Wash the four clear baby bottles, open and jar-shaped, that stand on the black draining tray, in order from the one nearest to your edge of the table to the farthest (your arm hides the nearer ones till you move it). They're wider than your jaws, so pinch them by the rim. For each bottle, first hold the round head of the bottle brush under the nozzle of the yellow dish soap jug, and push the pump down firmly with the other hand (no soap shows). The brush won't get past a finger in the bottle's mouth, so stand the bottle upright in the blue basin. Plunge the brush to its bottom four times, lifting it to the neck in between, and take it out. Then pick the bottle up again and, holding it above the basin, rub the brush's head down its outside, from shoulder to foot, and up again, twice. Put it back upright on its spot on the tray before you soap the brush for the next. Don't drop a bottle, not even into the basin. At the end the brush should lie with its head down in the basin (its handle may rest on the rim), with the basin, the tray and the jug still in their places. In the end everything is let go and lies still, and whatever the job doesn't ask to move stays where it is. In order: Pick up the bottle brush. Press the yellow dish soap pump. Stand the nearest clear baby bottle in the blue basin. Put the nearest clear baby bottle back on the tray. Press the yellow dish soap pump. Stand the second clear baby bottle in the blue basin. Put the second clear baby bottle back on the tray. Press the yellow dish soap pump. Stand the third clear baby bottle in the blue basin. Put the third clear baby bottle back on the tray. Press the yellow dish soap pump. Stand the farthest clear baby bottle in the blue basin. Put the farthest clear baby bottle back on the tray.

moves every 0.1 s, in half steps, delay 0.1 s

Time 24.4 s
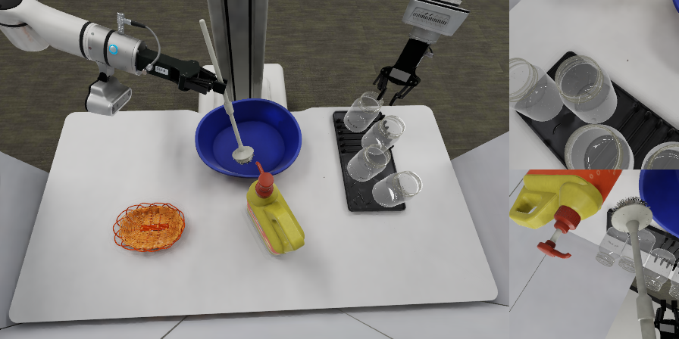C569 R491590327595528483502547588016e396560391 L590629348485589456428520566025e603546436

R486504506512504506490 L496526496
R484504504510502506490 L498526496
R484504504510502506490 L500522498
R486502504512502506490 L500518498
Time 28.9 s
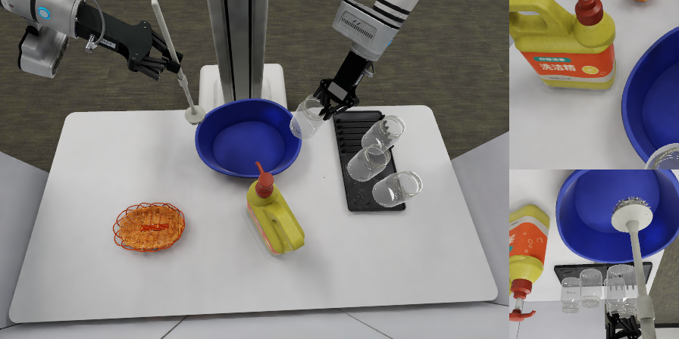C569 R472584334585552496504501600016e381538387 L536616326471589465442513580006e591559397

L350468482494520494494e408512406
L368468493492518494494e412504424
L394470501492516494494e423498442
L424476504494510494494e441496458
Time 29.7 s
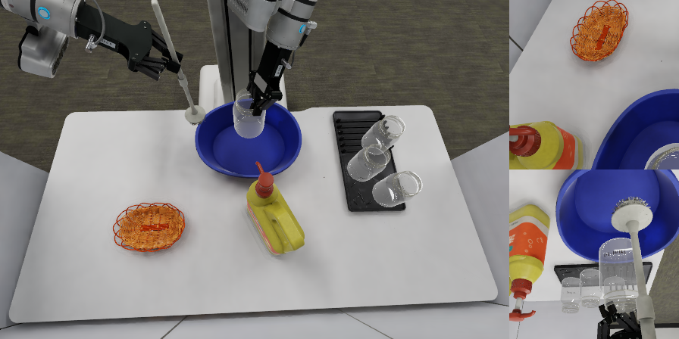C569 R472584334585552495504501600016e381538387 L505608325471589464455521587006e569560377

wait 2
L498512500
L498524500
L500530502
L500528500
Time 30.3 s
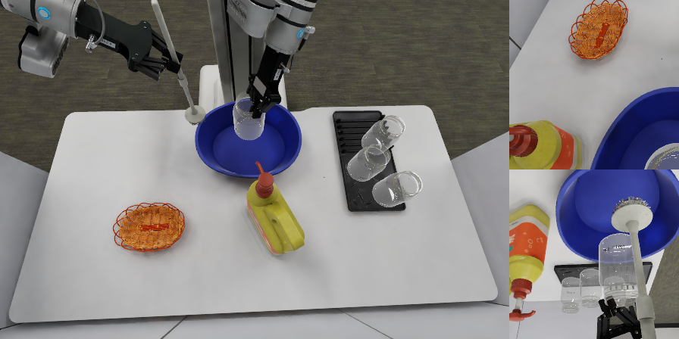C569 R472584334585552495504501600016e381538387 L505612325471589464456521587006e570561378

L500528500e512502508
L500528500e514500506
L504528500
L502528500
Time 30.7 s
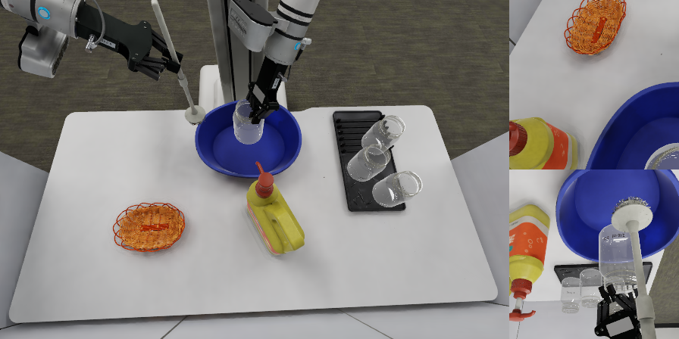C569 R472584334585552495504501600016e381538387 L505618325471589464455521587006e571562380

L500528500
L498528500
L500528500
L500528502e510500504
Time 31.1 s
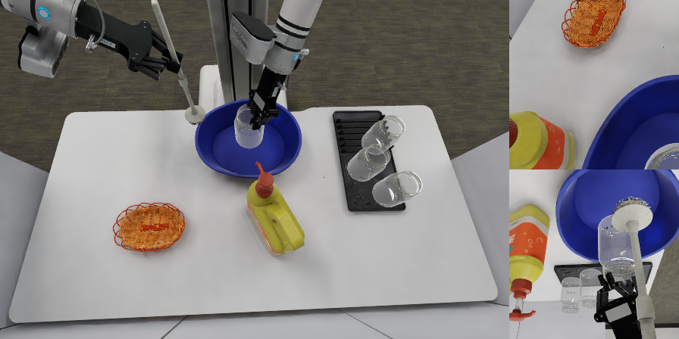C569 R472584334585552495504501600016e381538387 L505623325472589464455521587006e572564382

L500528502e512498502
L502528498
L502528498
L500528500
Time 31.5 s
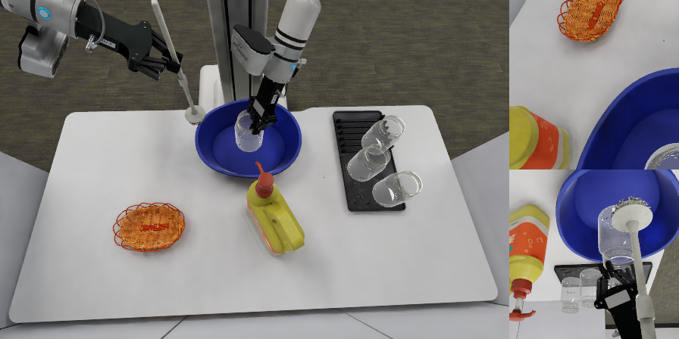C569 R472584334585552495504501600016e381538387 L505629325472589464455521587006e572564383

L498528502
L498528502
L500516502e508496498
L500516502e508494496
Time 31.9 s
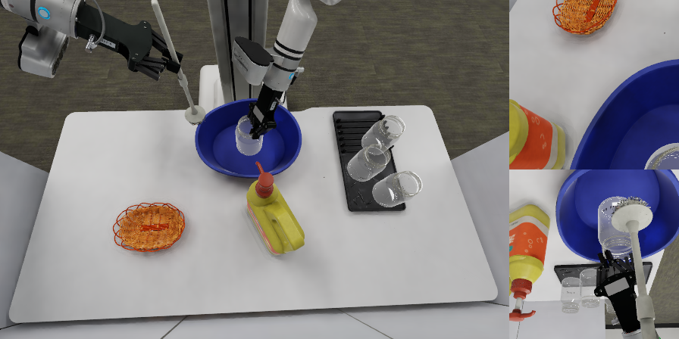C569 R472584334585552495504501600016e381538387 L505634325471589464455521587006e572565384

L500518498
L500516498
L500514500
L498514500
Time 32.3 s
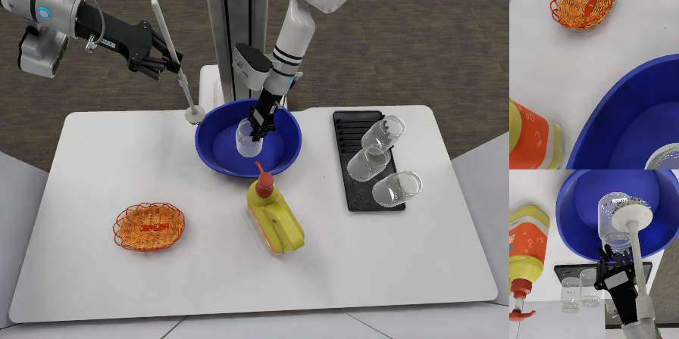C569 R472584334585552495504501600016e381538387 L505637325471589464455521587006e573565384

L500510502
hold
L500502502500502500521e506496496
L500502502500502500521e506494494
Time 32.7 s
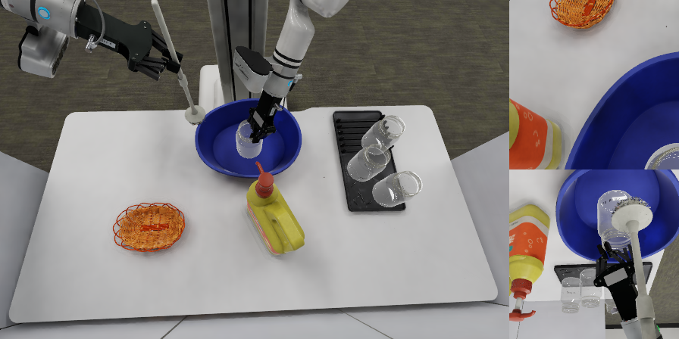C569 R472584334585552495504501600016e381538387 L505638325471589464456521587009e573565385

L500500502500500500516
hold
hold
hold
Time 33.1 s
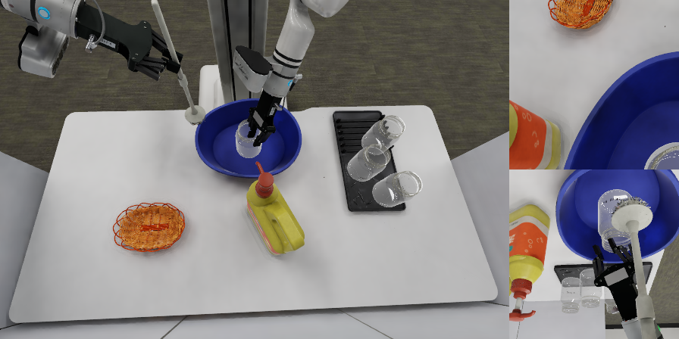C569 R472584334585552495504501600016e381538387 L505638325471589464456521587025e573564384

hold
L500490500
L500478498
L500472498
L502474498
L502474500
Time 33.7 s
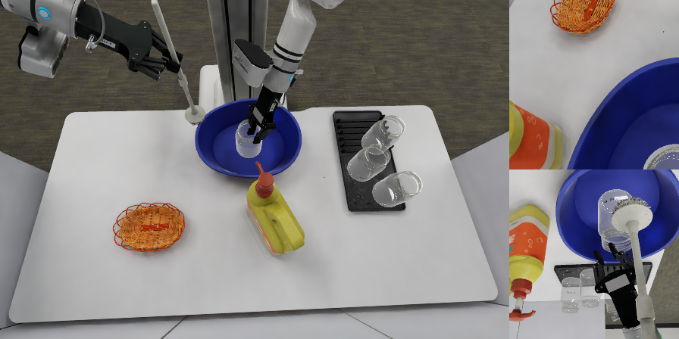C569 R472584334585552495504501600016e381538387 L505634325471589464456521587025e574563383

L502474498
L500484498
L500494498
hold
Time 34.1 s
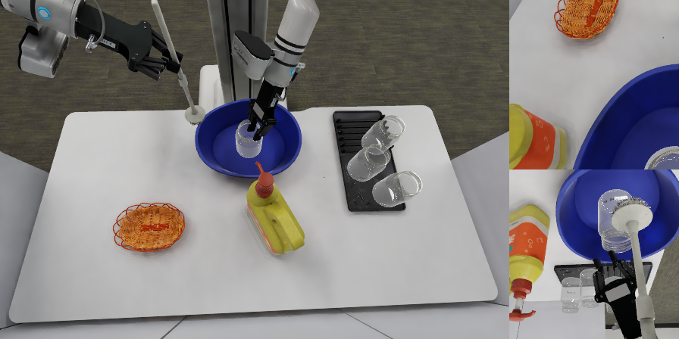C569 R472584334585552495504501600016e381538387 L505631325471589464456521587025e576562383

hold
L516496504e516498508
L558486516502498502500e549496531
L605476535502496502500e586488564
L629474555e602480587
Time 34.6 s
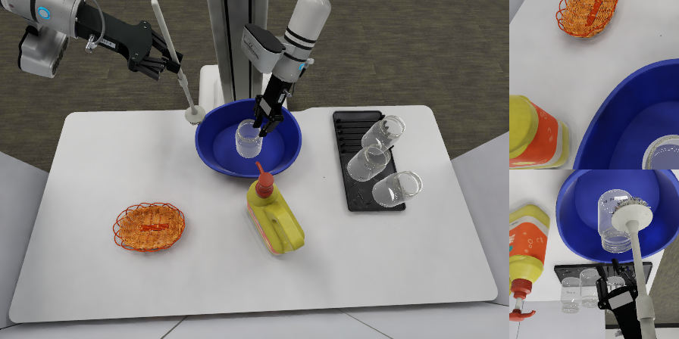C569 R472584334585552495504501600016e381538387 L514627328469588464455520587025e582561388

L616478567500498496500e590472588
L579486554502500496500e558476564
L535494525e525488529
L510500506
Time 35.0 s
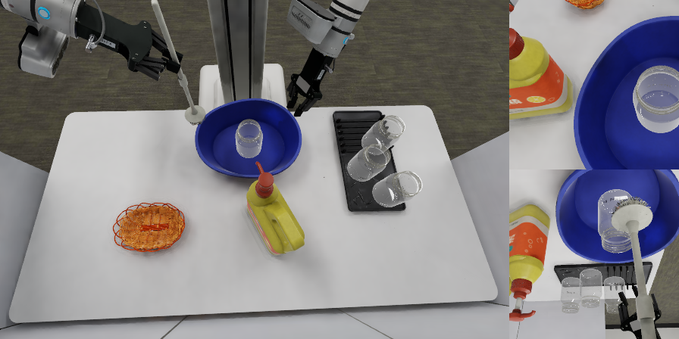C569 R472584334585552495504501600016e381538387 L530623338471589464455521587025e595557400

hold
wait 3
R516506494502502502490e506502490
R560516486e521510467
R617518479502500500490e542518441
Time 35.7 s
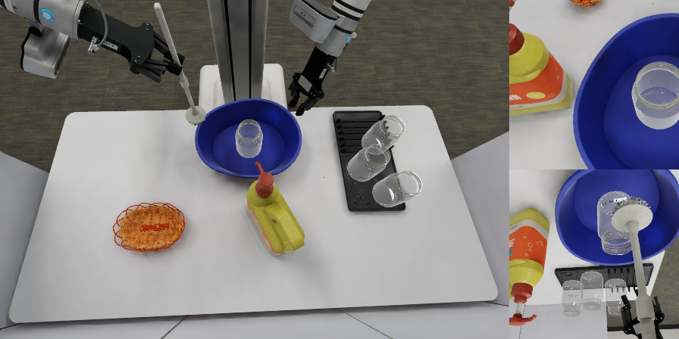C569 R476587333584554495506499600016e384539383 L530623338471589464455520587025e596557400

R650510486e558520427
R648498498494496496490e558516433
R606490507492494494490e541510457
R548492503496496496490e521504481
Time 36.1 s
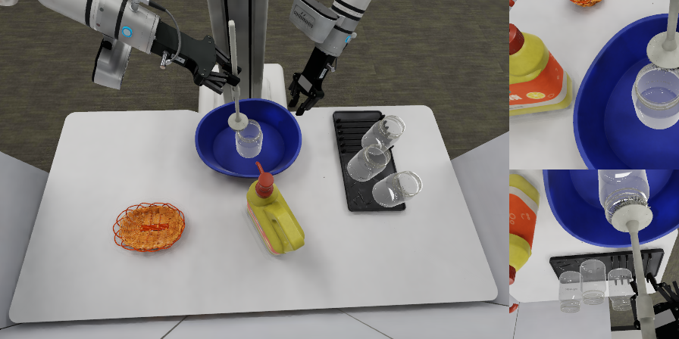C569 R502588332585552495505500600016e392541374 L530623338471589464455520587025e596557400

R512498500
hold
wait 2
R504508500
R506516500
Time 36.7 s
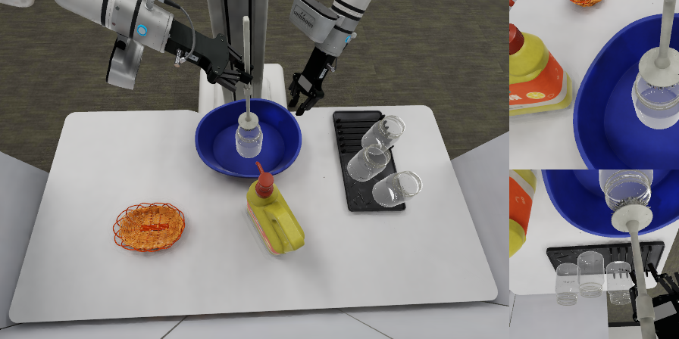C569 R503588332586552496505500600016e394542372 L530623338471589464455520587025e596557400

R504524500
R500528500
R498530500
R500530500
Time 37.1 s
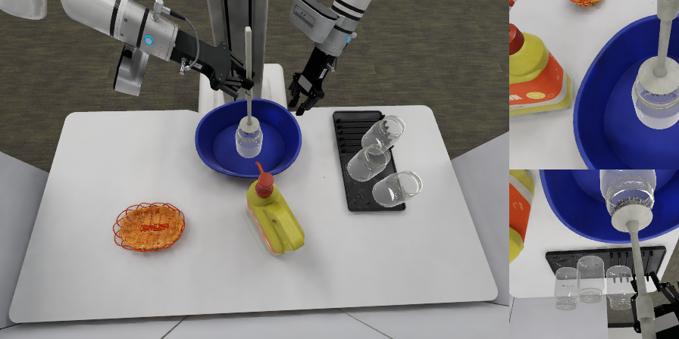C569 R504593332586552496505500600016e395545373 L530623338471589464455520587025e596557400

R500532500
R500532500
R500528502
R500526504
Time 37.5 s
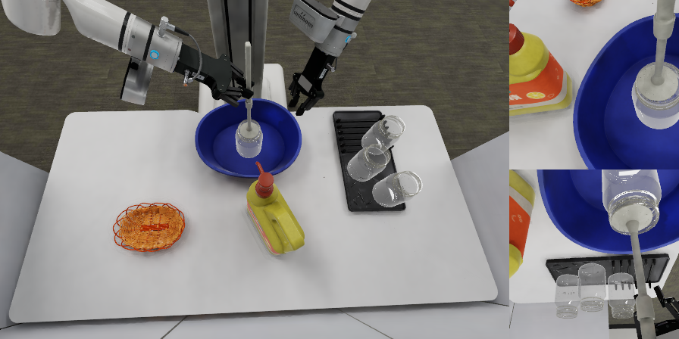C569 R504599331586552495505500600016e397548374 L530623338471589464455520587025e596557400

R500528502
R500532502
R502532502
R502532504
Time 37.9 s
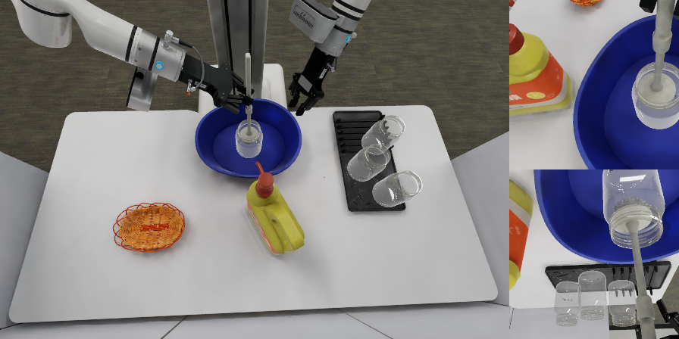C569 R504605331585552495505501600016e399552375 L530623338471589464455520587025e596557400

R500530504
R500530504
R500530502
R502530504
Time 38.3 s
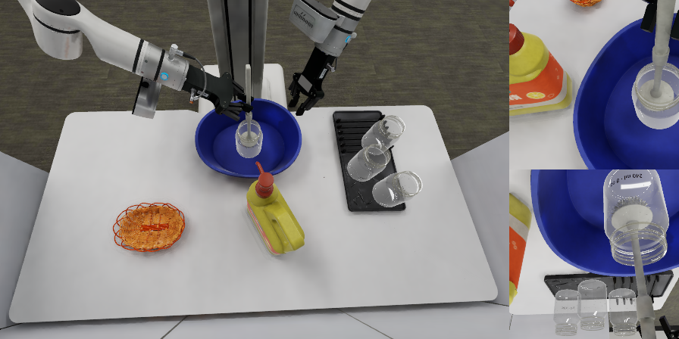C569 R504611331585552495505501600016e401555376 L530623338471589464455520587025e596557400

R502530504
R502530504
R502530504
R502528502
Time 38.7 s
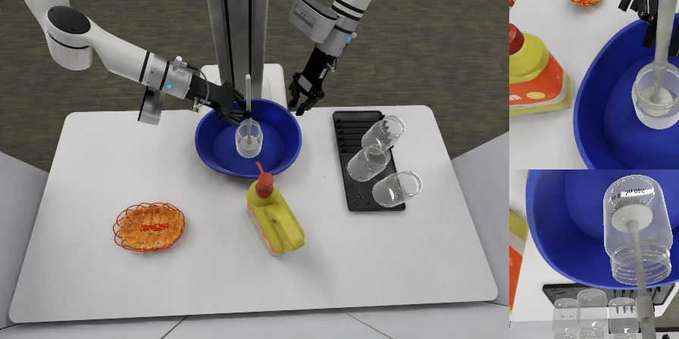C569 R504617331585552496505501600016e404558377 L530623338471589464455520587025e596557400

R502526502
R502516502
R502506502
R500490502
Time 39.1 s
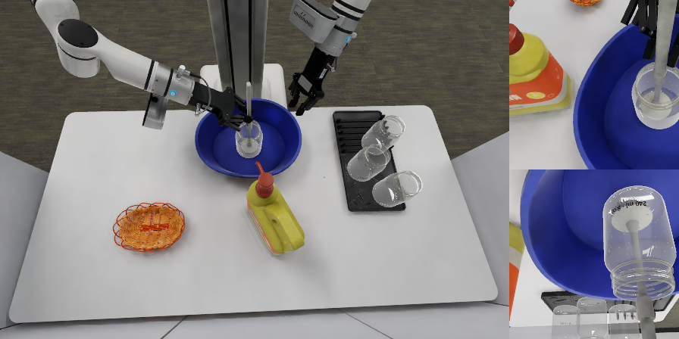C569 R504621331585552496505500600016e405559377 L530623338471589464455520587025e596557400

R500478502
R496472500
R496474498
R496472498
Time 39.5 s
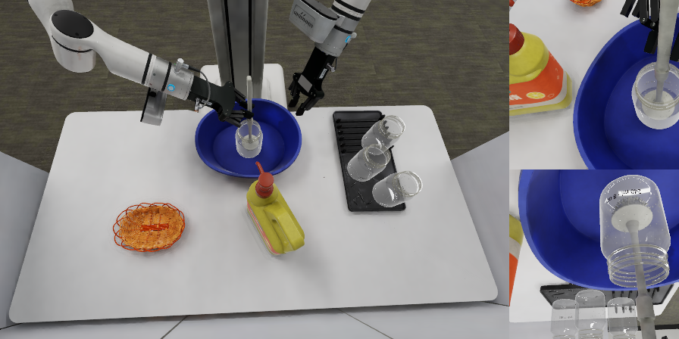C569 R504615332586551496505499600016e403557377 L530623338471589464455520587025e596557400

R498472498
R498472498
R498472498
R498472498
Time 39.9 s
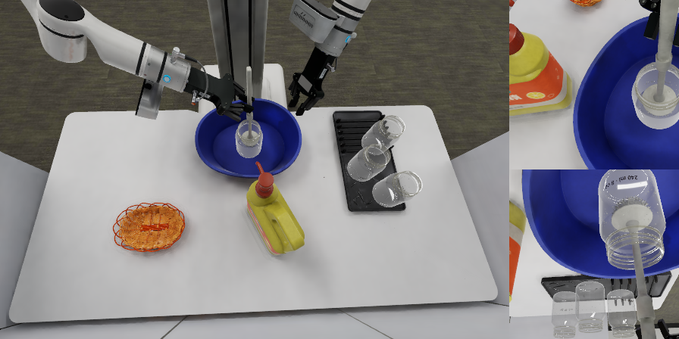C569 R504610332586551496505499600016e401554376 L530623338471589464455520587025e596557400

R498470498
R498470498
R498470496
R498470496
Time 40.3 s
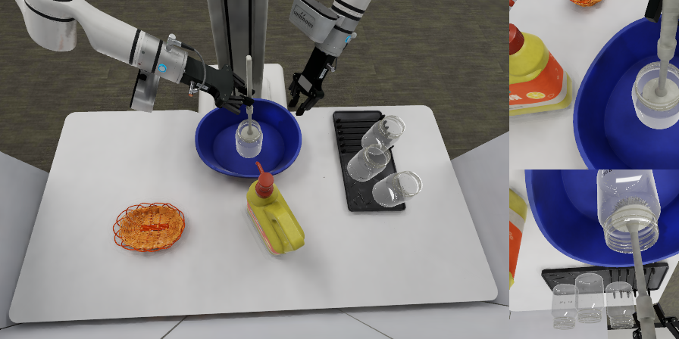C569 R504604332586551496505499600016e398551375 L530623338471589464455520587025e596557400

R498470496
R498470496
R498494496
R498518498
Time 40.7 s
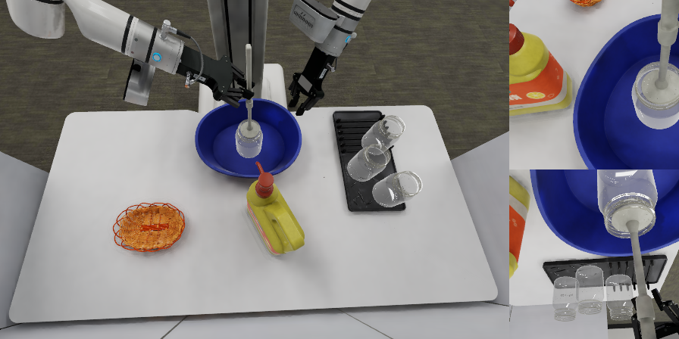C569 R504599332586552496505500600016e397549374 L530623338471589464455520587025e596557400

R500530500
R500530502
R500530502
R500532504
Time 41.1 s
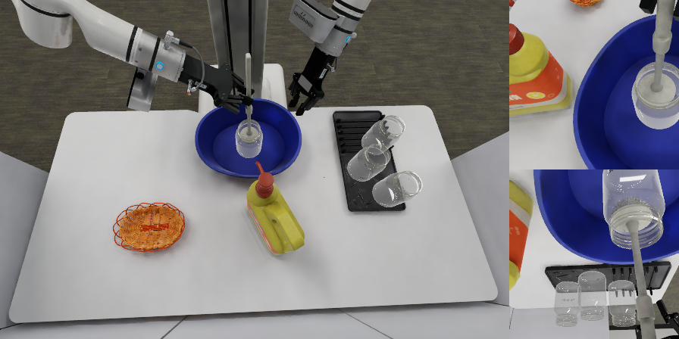C569 R504605331585552495505501600016e399552375 L530623338471589464455520587025e596557400

R502530504
R502528504
R502528502
R500530504
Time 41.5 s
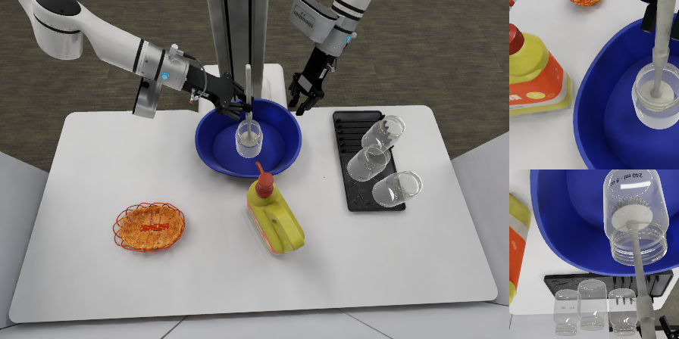C569 R504611331585552495505501600016e401555376 L530623338471589464455520587025e596557400

R500530504
R502530504
R502528502
R502528502
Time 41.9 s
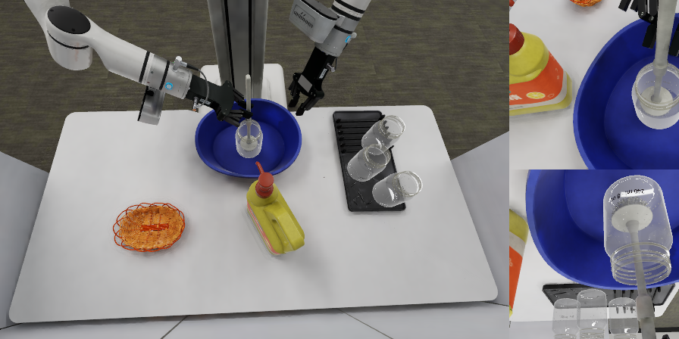C569 R504617331585552496505501600016e404558377 L530623338471589464455520587025e596557400

R502528502
R502516504
R502506502
R500490502
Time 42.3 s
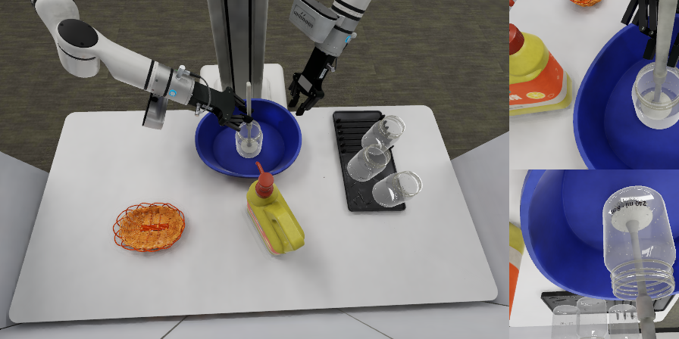C569 R504621331586552496505500600016e405559377 L530623338471589464455520587025e596557400

R500478502
R498472500
R496474498
R496472498
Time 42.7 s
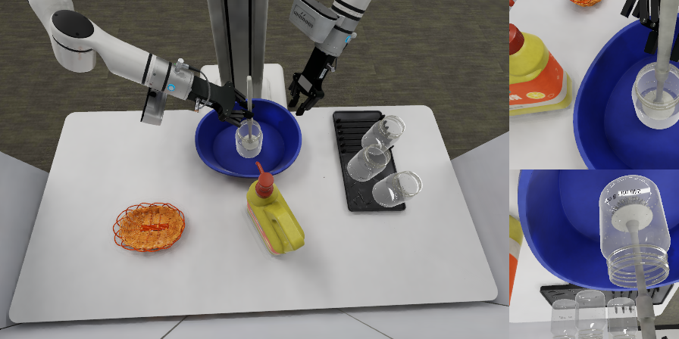C569 R504615332586551496505499600016e403557377 L530623338471589464455520587025e596557400

R496472498
R498472498
R498472498
R498470498
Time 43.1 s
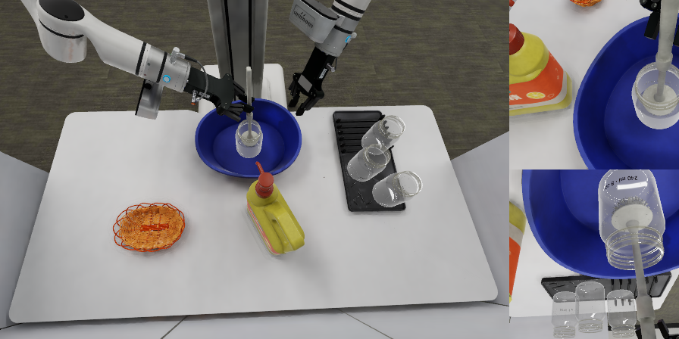C569 R504610332586551496505499600016e401554376 L530623338471589464455520587025e596557400

R498470498
R498470496
R498470496
R498470496
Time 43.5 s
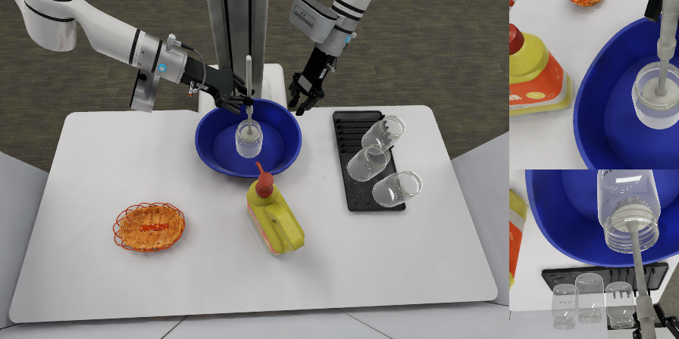C569 R504604332586551496505499600016e398551375 L530623338471589464455520587025e596557400

R498470496
R498470496
R498494498
R498518498
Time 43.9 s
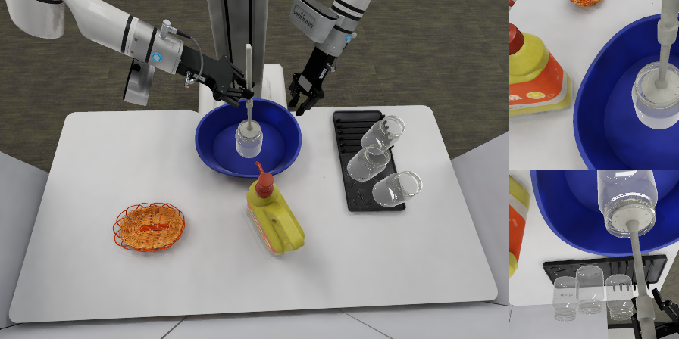C569 R504599332586552496505500600016e397549374 L530623338471589464455520587025e596557400

R500530500
R502532502
R500530502
R500530502
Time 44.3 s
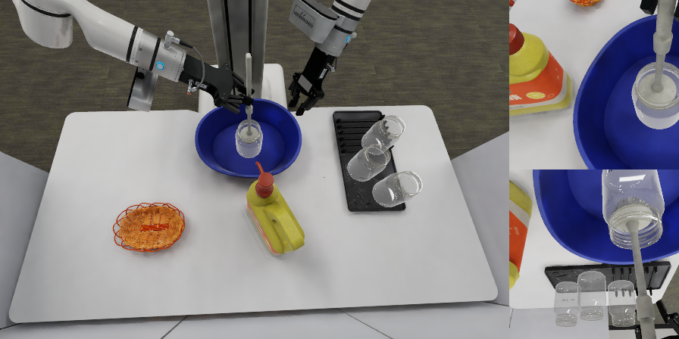C569 R504605331585552495505501600016e399552375 L530623338471589464455520587025e596557400

R500530502
R502528504
R502528504
R502530504
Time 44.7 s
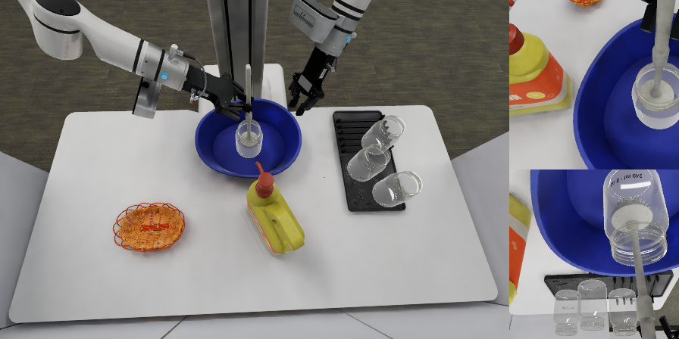C569 R504611331585552495505501600016e401555376 L530623338471589464455520587025e596557400

R500530504
R500530504
R502530502
R502528502
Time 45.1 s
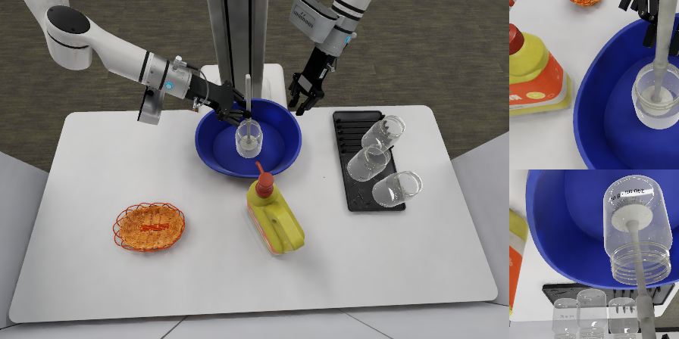C569 R503617331585552495505501600016e404558377 L530623338471589464455520587025e596557400

R502528502
R502518502
R502506504
R500490504
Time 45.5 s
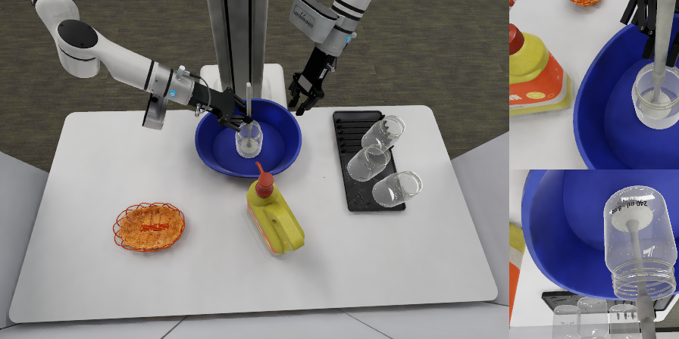C569 R504621331586552495505500600016e405559377 L530623338471589464455520587025e596557400

R500478502
R498472498
R496472498
R498472498
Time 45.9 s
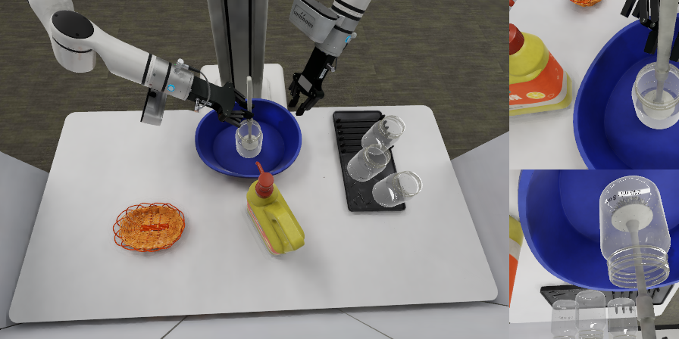C569 R504615332586551496505499600016e403557377 L530623338471589464455520587025e596557400

R498472498
R498470498
R496472498
R496472498
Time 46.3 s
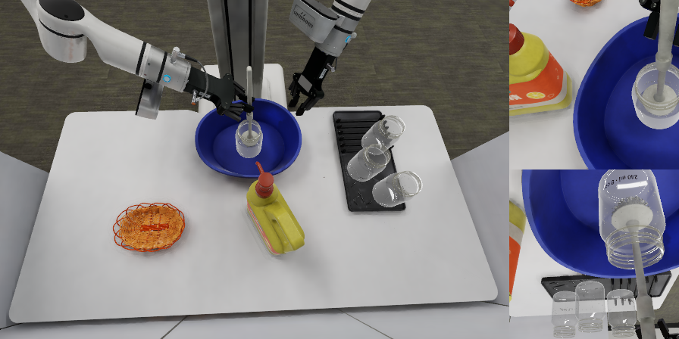C569 R504610332586551496505499600016e401554376 L530623338471589464455520587025e596557400

R498472498
R498470496
R498470496
R498470496
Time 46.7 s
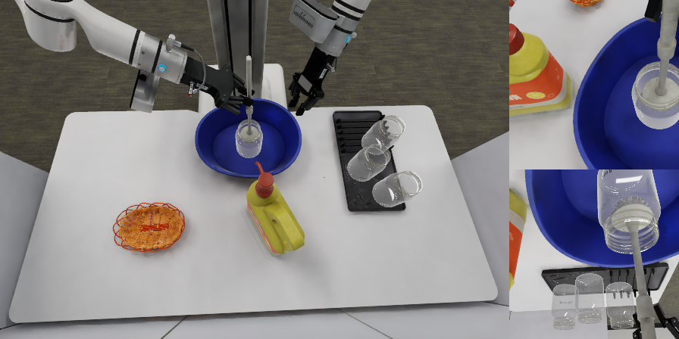C569 R504604332586551496505499600016e398551375 L530623338471589464455520587025e596557400

R498470498
R498470496
R498494496
R500516496
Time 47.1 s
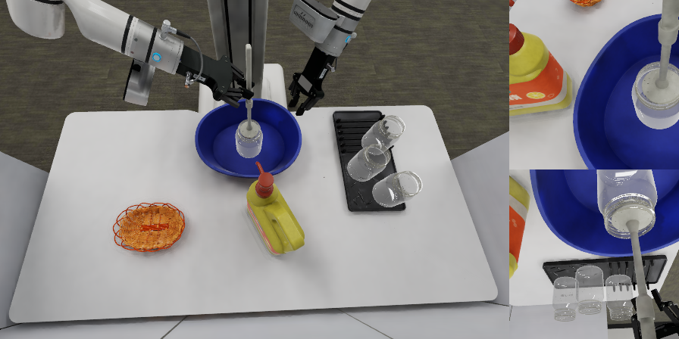C569 R504599332586552496505500600016e397549374 L530623338471589464455520587025e596557400

R500528500
R500530502
R500532502
R502532504
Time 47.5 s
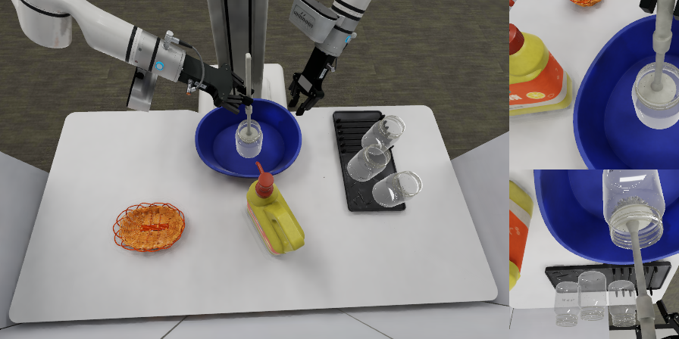C569 R504605331585552495505501600016e399552375 L530623338471589464455520587025e596557400

R502530504
R500528504
R500528504
R502530504
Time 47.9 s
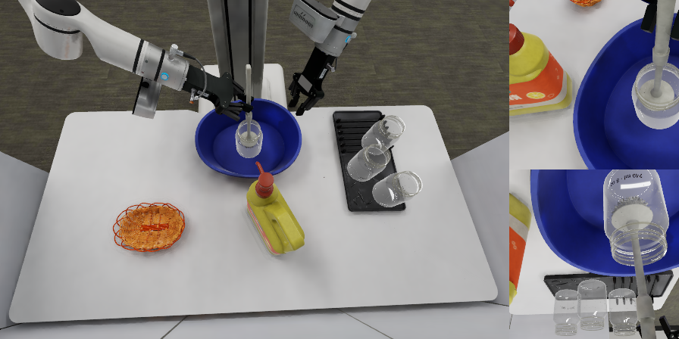C569 R504611331585552495505501600016e401555376 L530623338471589464455520587025e596557400

R502530504
R502530504
R500530502
R502528502
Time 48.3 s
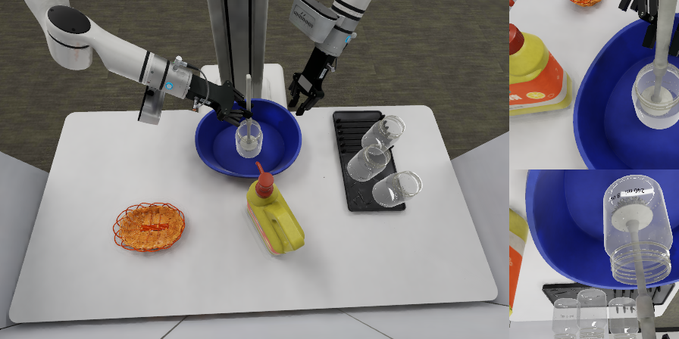C569 R504617331585552496505501600016e404558377 L530623338471589464455520587025e596557400

R502528502
R502516504
R502506502
R500490502
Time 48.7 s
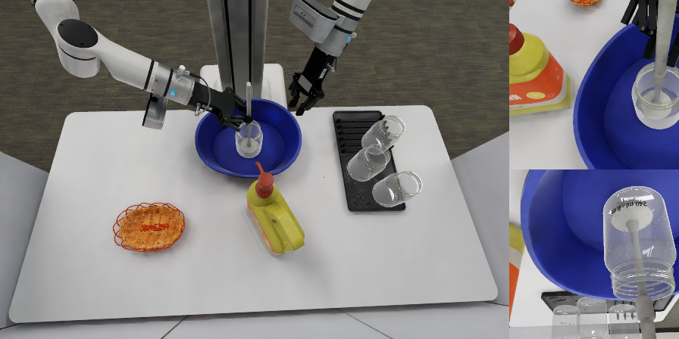C569 R504621331585552495505500600016e405559377 L530623338471589464455520587025e596557400

R500478502
R498472500
R496472498
R496472498
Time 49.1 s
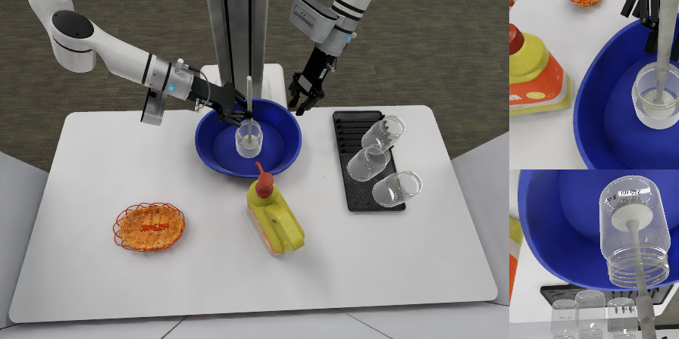C569 R504615332586551496505499600016e403557377 L530623338471589464455520587025e596557400

R498472498
R498472498
R498472498
R498472498
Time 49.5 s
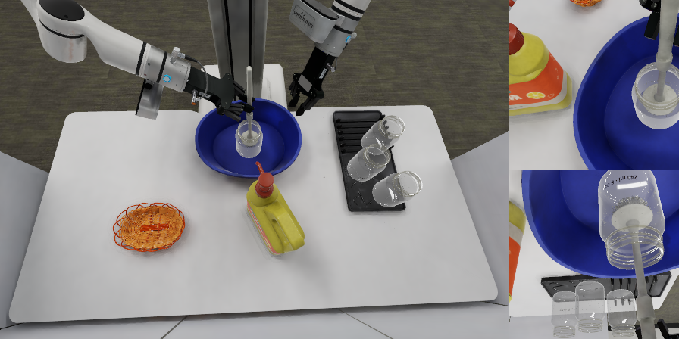C569 R504610332586551496505499600016e401554376 L530623338471589464455520587025e596557400

R498470498
R498470496
R498470496
R498470496
